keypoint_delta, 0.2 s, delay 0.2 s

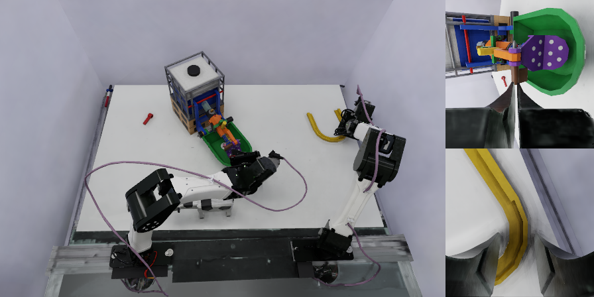R 562 963 677, 29 71 64, 92 -1 -40, 43. L 65 826 486, 4 40 92, 28 88 -39, 0. Camera 981, 2 86 52, 100 -2 0

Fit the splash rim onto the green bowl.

R503503502496497504504497500
